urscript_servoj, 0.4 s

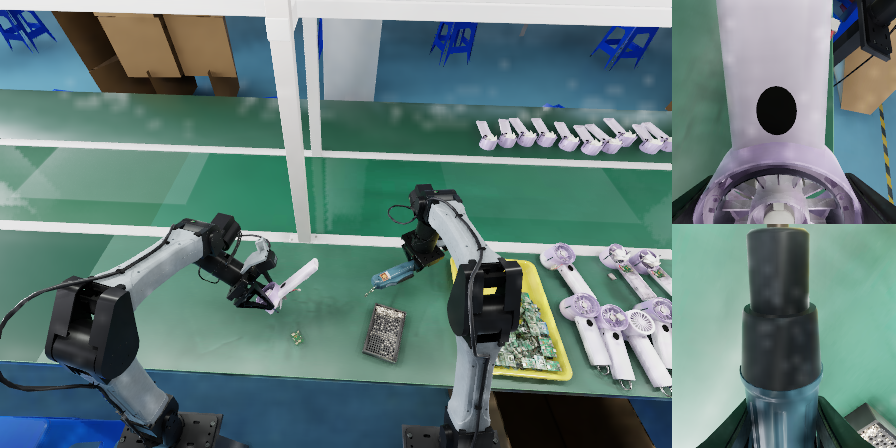R joints 8 123 109 -77 0 68, 409 -257 91, -2 -1 -100, -87 -49 2, 30. L joints -13 101 75 -68 51 61, 270 115 140, -21 -75 -63, -89 -11 44, 63. Camera -57 -54 832, 63 2 -78, 5 -100 1
servoj([0.1333, 2.1525, 1.9107, -1.3471, 0.0028, 1.1874]) # right
rq_move(177) # right
servoj([-0.2201, 1.7634, 1.3144, -1.1878, 0.8963, 1.0625]) # left
rq_move(91) # left

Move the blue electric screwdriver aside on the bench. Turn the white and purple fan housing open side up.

servoj([0.1586, 2.2504, 2.0976, -1.4277, -0.0106, 1.5044]) # right
rq_move(255) # right
servoj([-0.3264, 1.6311, 1.0604, -0.6037, 1.1615, 0.5565]) # left
rq_move(172) # left
